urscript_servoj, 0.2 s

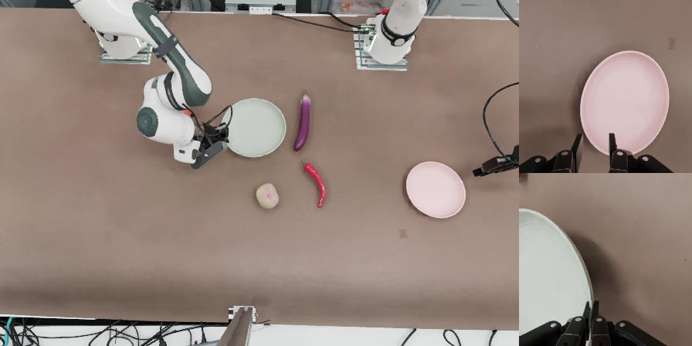R joints 28 28 9 -115 41 139 -26, 431 -91 68, -26 44 -86, 41 -76 -51, 5. L joints 26 25 5 -111 -31 122 40, 546 728 112, 10 -43 -90, 14 -89 44, 31. Camera 873 32 1037, -32 0 -95, -2 100 0
servoj([0.4880, 0.4969, 0.1576, -2.0037, 0.7095, 2.4209, -0.4558]) # right
rq_move(241) # right
servoj([0.4469, 0.4400, 0.0818, -1.9418, -0.5489, 2.1292, 0.7022]) # left
rq_move(167) # left

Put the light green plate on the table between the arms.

servoj([0.5028, 0.5045, 0.1463, -1.9913, 0.6810, 2.4353, -0.4423]) # right
rq_move(255) # right
servoj([0.4786, 0.5553, 0.0911, -1.7960, -0.5338, 2.0561, 0.7019]) # left
rq_move(169) # left
